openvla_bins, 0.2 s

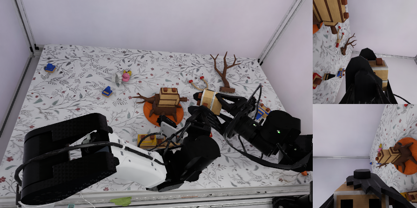R 185 4 663, -61 -57 55, 0 70 71, 74. L 126 38 639, 29 -66 69, 8 -70 -71, 29. Camera 699, 15 -62 -77

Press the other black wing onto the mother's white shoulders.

128 128 128 128 129 128 165 129 132 124 128 127 129 47
